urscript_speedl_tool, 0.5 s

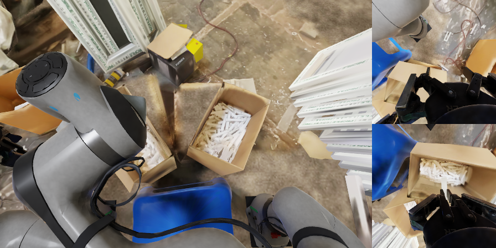R -163 533 147, 4 100 5, -72 -1 69, 14. L -434 501 88, 2 100 -1, -80 2 60, 88. Camera 908, 0 95 31, 100 0 0

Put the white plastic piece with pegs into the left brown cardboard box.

speedl(in_tool([0.022, 0.017, 0.004, 0.01, 0.01, 0.00]), a=5) # right
rq_move(255) # right
speedl(in_tool([0.003, 0.001, 0.000, 0.00, 0.00, 0.00]), a=5) # left
rq_move(0) # left
